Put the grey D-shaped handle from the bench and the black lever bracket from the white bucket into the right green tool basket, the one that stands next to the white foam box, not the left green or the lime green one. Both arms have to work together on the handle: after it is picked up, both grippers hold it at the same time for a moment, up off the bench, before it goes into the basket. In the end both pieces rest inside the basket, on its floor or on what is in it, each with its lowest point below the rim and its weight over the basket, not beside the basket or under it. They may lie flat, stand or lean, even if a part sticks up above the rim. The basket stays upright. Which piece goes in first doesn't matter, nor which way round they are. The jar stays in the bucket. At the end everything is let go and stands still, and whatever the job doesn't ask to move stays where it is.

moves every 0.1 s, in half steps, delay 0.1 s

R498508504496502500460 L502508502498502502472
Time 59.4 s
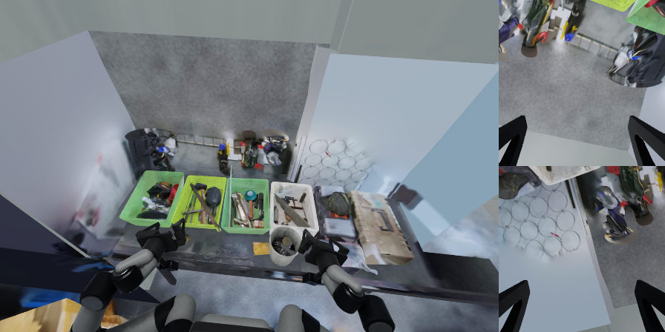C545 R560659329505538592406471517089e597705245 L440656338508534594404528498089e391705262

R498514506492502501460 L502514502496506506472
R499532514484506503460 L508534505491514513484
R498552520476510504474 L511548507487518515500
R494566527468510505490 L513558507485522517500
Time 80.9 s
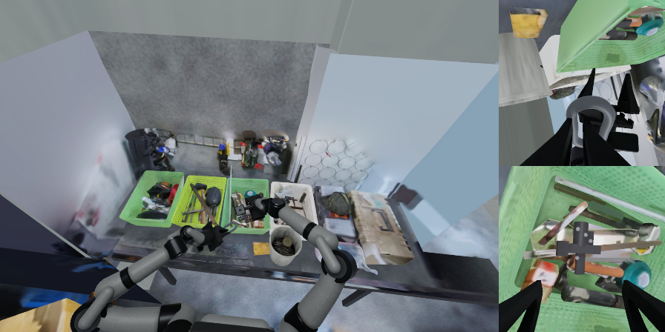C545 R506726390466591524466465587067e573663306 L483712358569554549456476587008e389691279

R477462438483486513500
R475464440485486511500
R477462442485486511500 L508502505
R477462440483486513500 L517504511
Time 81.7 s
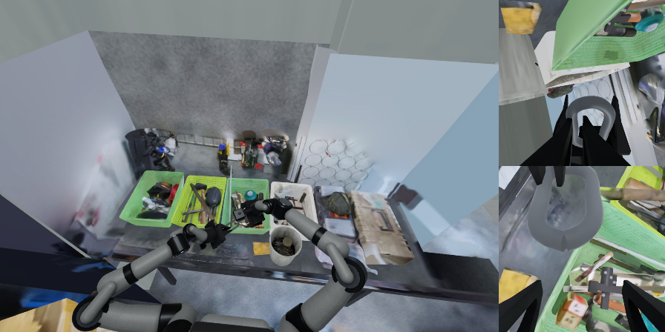C545 R499716373451587502458474587067e579662301 L487712361569552550456476586008e390688283

R495490486 L527518514
R497494490 L523520512
R497496492 L521520508
R498496494 L517518507
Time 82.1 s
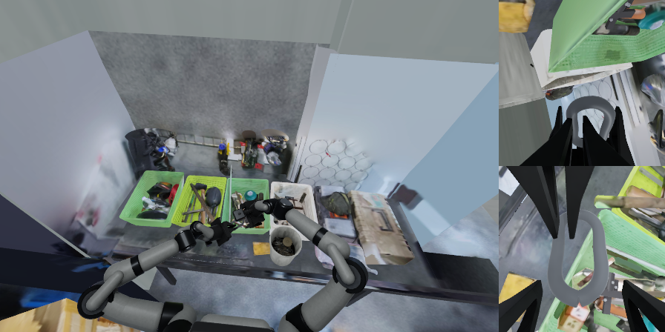C545 R499715372450587500457475587067e579662300 L491714364569552550456475586008e392684289

R498496494 L513514507
R498496496e496488498 L510514505
R498496498e496488498 L510514505e507480515
L511516507e509478517
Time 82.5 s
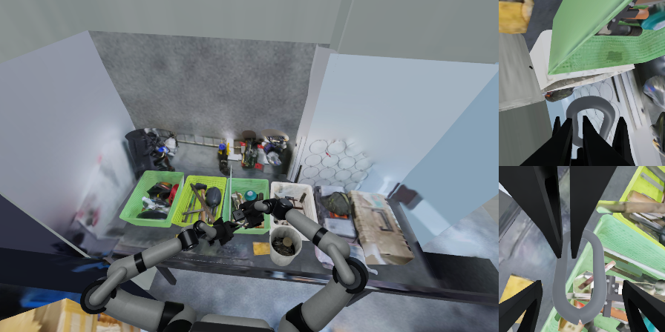C545 R498714370450586499456475586067e579662300 L493716366569553550456476586008e394683291

R502504502 L514510503
R502504500 L514506495
L508510495
L506508496
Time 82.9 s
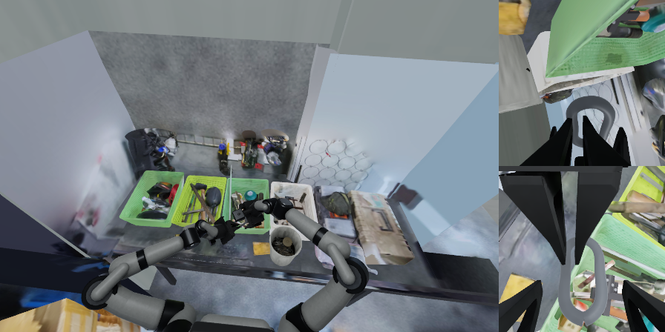C545 R498714370450587499456475586067e579661300 L494717367569553550456476586008e394680293

L506508496
L504508496
L504508496
L504506496
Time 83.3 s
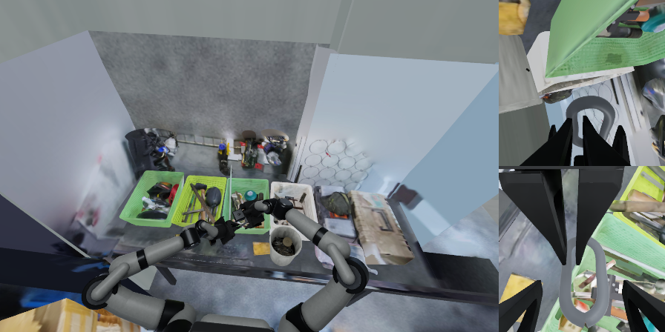C545 R498714370450587499456475586067e579661300 L495717367569553550456476586008e394680293

L504506496
hold
hold
hold
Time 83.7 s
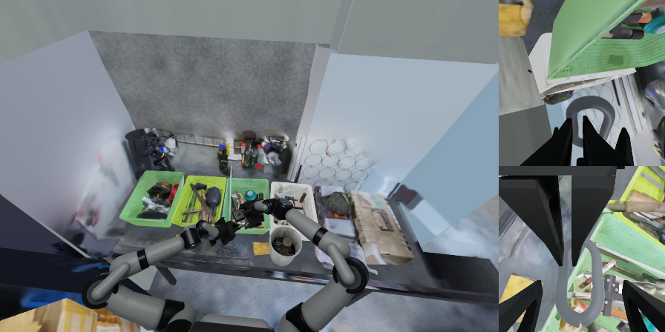C545 R498714370450587499456475586067e579661300 L495718367569553550456476586008e395680293

hold
L496494500
L492490499
L492492499
L494496498
R500500500500500500460 L496498498
R500500500500500500460 L496498498
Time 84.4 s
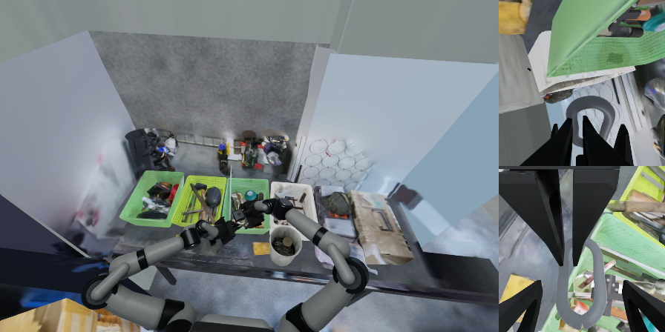C545 R498714370450587499456475586061e579661300 L495717367569553550456476586008e395680293

R498500500500498500460 L496498498
R500500500500500500466
R500500500500500500467
R500500502500500500467
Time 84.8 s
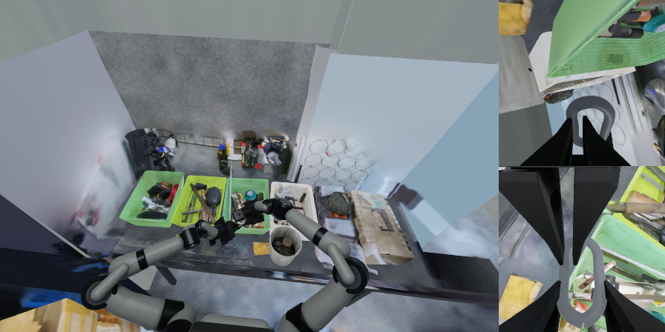C545 R498714370450586499456475586034e579661300 L495717367569553550456476587008e394680293

R500500502500500498467
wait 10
L500500500500500500515
L500500500500500500515
L500500500500500500512
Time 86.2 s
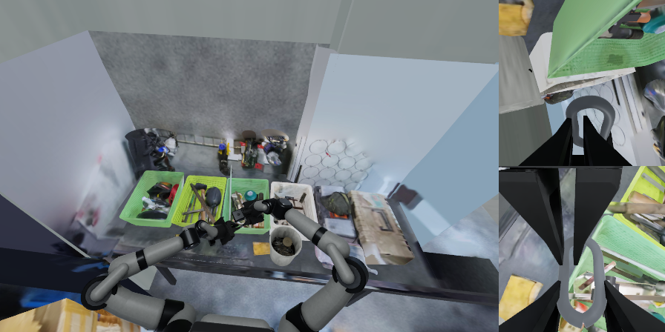C545 R497714370450587499455476586034e578661300 L494717366569553549456476587014e394680293

hold
hold
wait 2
L492494495
L485488489
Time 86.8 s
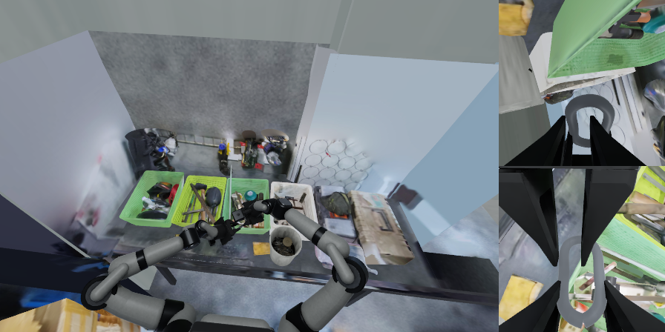C545 R497715370450587498455476586034e578661300 L494717366569553550456476587021e394681292

R503500508502504502490 L468478476498498502500
R503502514506506502490 L453474466
R504504530510512501490 L443470462498492500500
R503508540512518501490 L437476463496488500500
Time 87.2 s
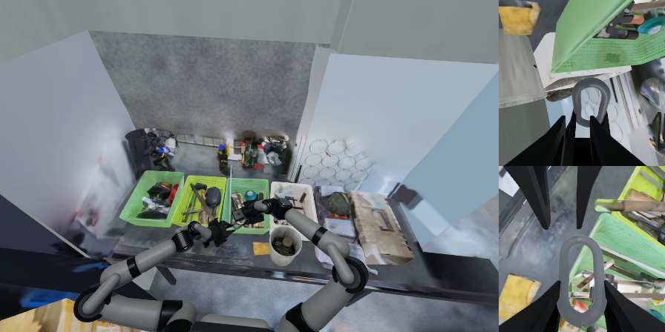C545 R498714372450587502458474587034e578661300 L487712362567555550455477586021e391685285

R503510536510516501490 L449482466496490500500
R503512538512516501490 L445486470496486502500
R506514548514522501490 L441492465492482503500
R506518546514522501490 L443502466490482501500
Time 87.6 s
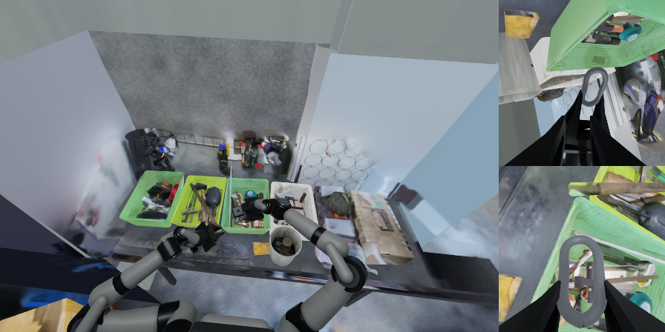C545 R499715379450586515468466588033e578661301 L476707355561556556447476582021e388693274

R504520552516524501490 L443502466490484503500
R507520564520528502490 L439500463490482503500
R507520568520528502490 L454498472494486502500
R507522566520528500490 L470502482496490500500
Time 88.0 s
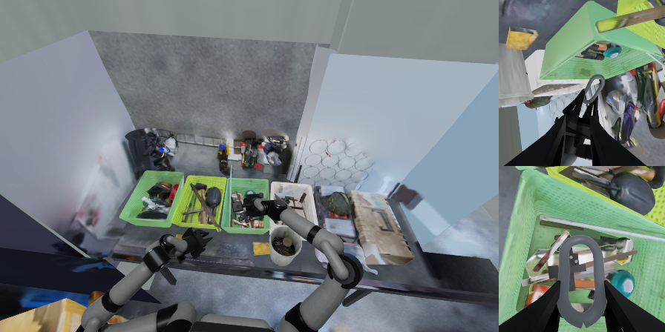C545 R500717390454582534484455588033e575662303 L464705349553560560438479576021e389700265

R504534556516526501490 L487506489496496500500
R502546544514522501490 L496506494
R500562526508512501490 L500508496
R499566512502506502490 L500508496
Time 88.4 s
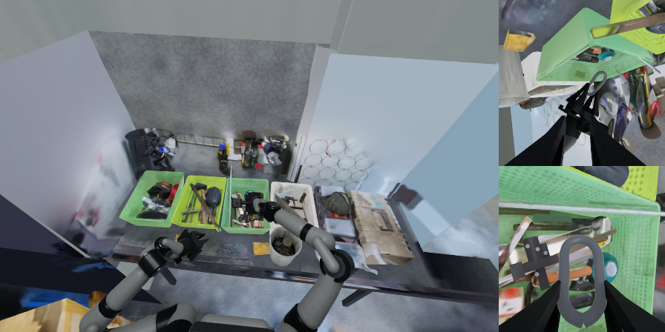C545 R501724401461577550498445584033e572665308 L461705347551561561436480574021e389703263

R499556508 L500506498
R500546506e489508511 L500506498
R498534504e491500509 L500506498
R498528500 L500504498
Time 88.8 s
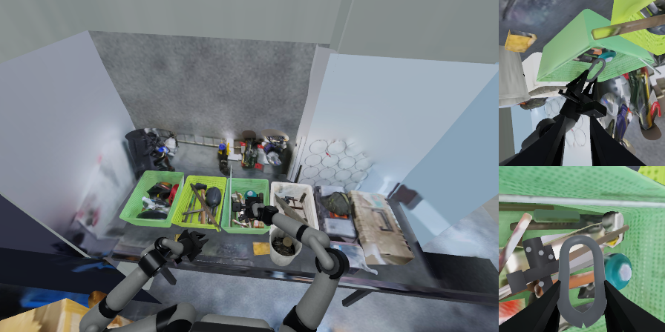C545 R502734402462577551500445584033e571669310 L461705347551561560436480574021e389703263

R494518500
R494520498
R494520498
R494520500
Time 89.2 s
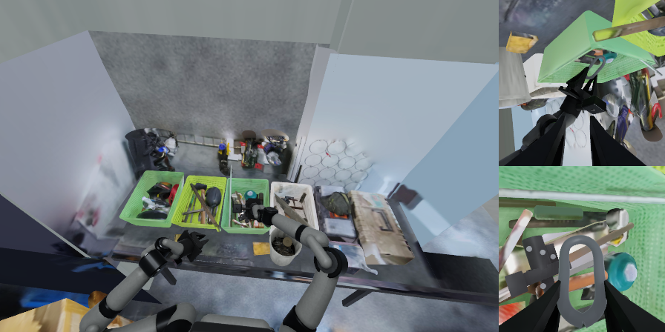C545 R502737403462577551501445583033e570670311 L462706347551561560436480574021e389703263

R496520500
R498522500e493498507
R498516500e492496505
R498506500
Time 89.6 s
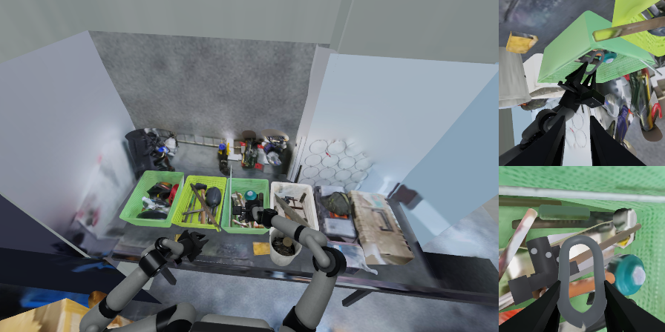C545 R502741402462577551501445584033e569671312 L461706347551562560436480574021e389703263

R492494503
R492494503
R492496501
R492496501
R494496500
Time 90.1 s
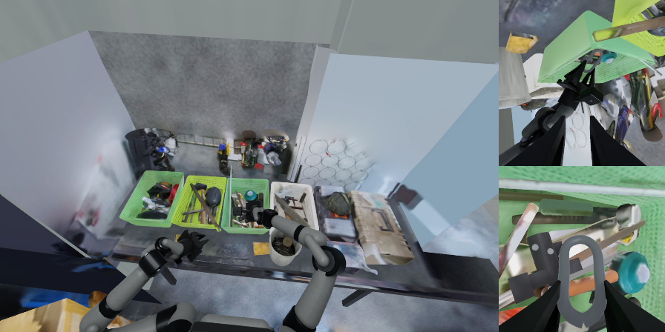C545 R503742402462577551501445584033e569670312 L461706347551562560436480574021e389703263

R496498500
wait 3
R500504500
R500510500
R500516500
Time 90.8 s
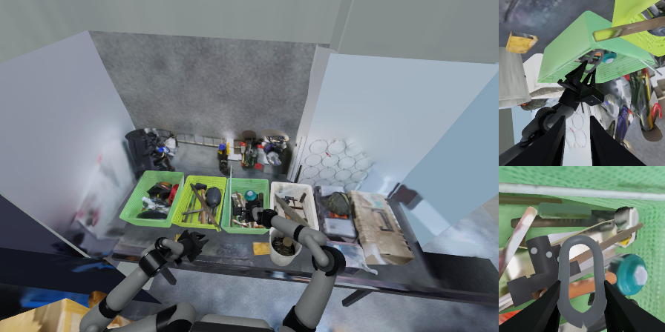C545 R502741403462577552501444583033e569671312 L461706347551562560436480574021e389703263

R502518500
R504524498
R504522498
R504522500
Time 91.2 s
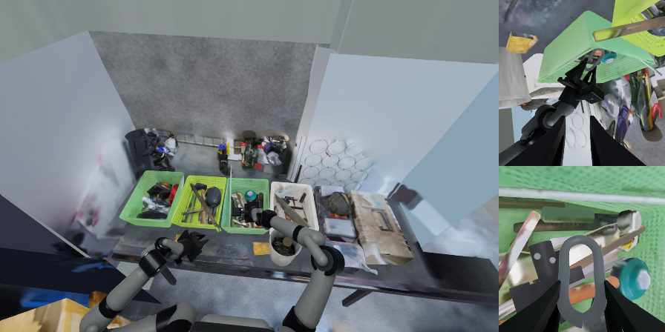C545 R501743402461576551500444583033e568671313 L461706347551562560436480574021e389703263

R506522500
R506524502
R508524501
R508524501
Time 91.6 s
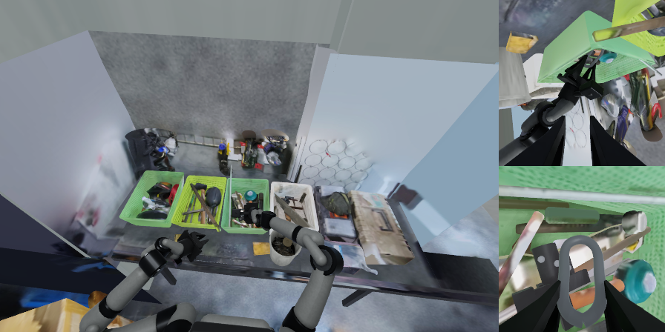C545 R500745402461576551500444583033e568673313 L461706347551562560436480574021e389703263

R508522501
R508524499
R508528497
R508524497498502498521e494500504
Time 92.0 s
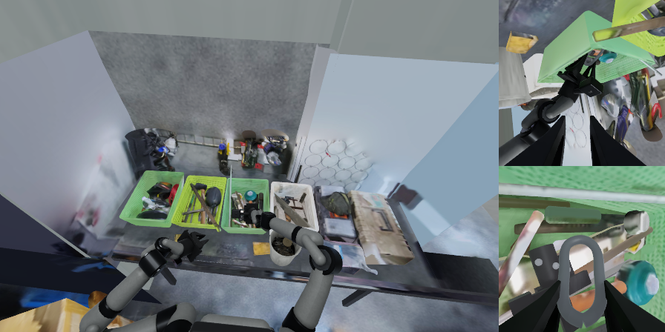C545 R500747403460576552500443582033e568673314 L461706347551562560436480574021e389703263

R510522497498502498521e494498504
R500500500500500500519
R500500500500500500505
hold
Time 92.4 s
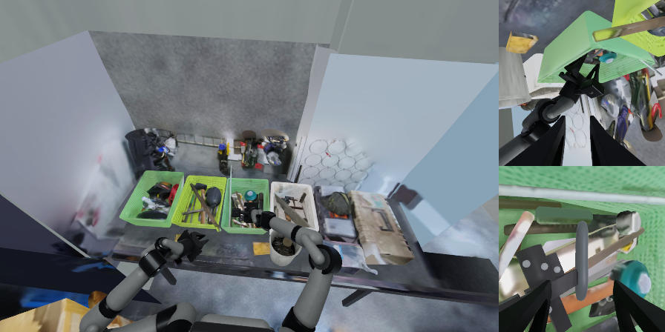C545 R500745404460574554501441581052e567673314 L461706347551562560436480574021e389703263

R502508498
R504508498
R504498496
R506488496
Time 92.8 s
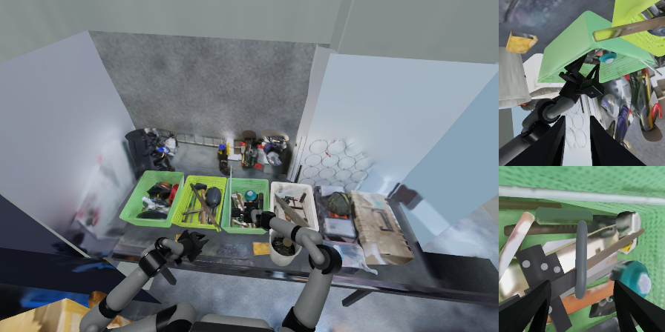C545 R500745404460574554501441581052e567672314 L461706347551562560436480574021e389703263

R512462495496502496500
R516438495494502496500
R527420490
R541420483496502496500
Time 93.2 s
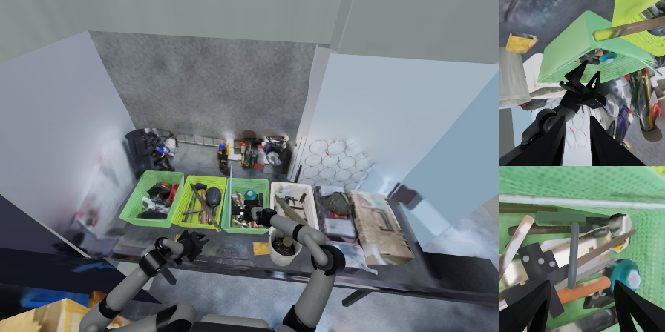C545 R501737402460575553500443582053e569667311 L461706347551562560436480574021e389703263

R560434471496504496500
R570438466
R579444462e569494434
R589448461e569504428
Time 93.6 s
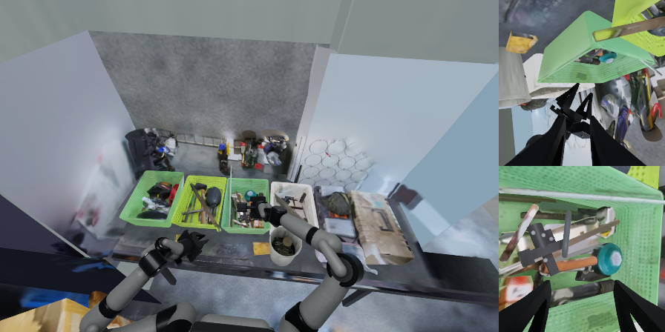C545 R509723396461576552499443582053e577661302 L461706347551562560436480574021e389703263

R579456464
R568458467
R550474478
R537486485
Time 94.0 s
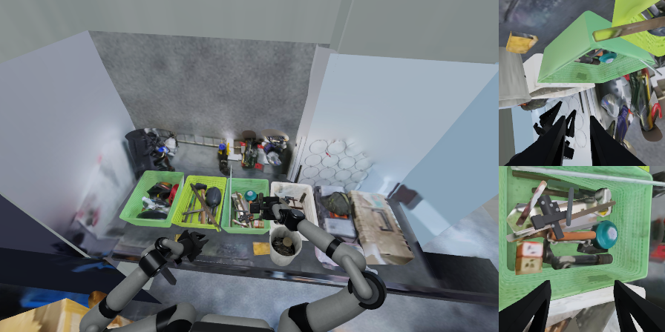C545 R522713389461576552500443582053e587661290 L461706347551562560436480574021e389703263

R521500492
R514506495
R510508497
R510510497
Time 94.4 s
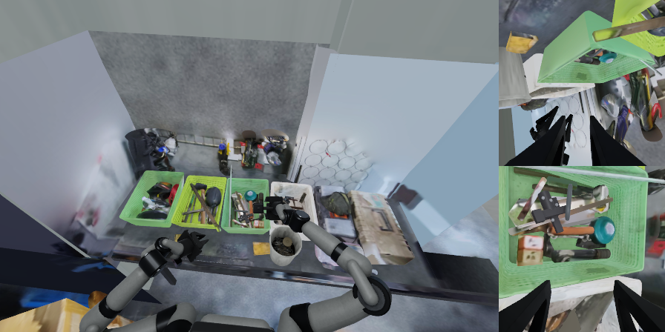C545 R525711388461575553500443582053e589662287 L461706347551562560436480574021e389703263

R510510497
R510510497
R508506499
R504504500
hold
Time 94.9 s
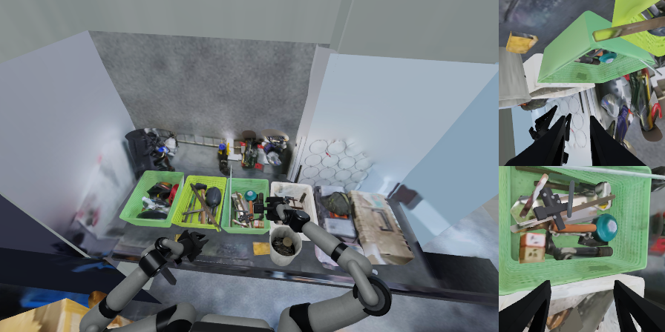C545 R526712388462576552500444583053e590662287 L461706347551562560436480574021e389703263

hold
hold
hold
hold
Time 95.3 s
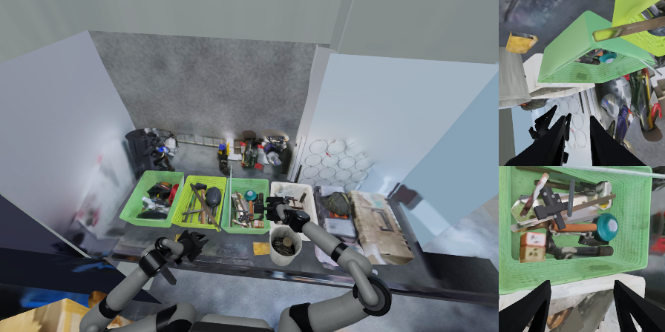C545 R526712388462576552500444583053e590662287 L461706347551562560436480574021e389703263

hold
hold
hold
hold
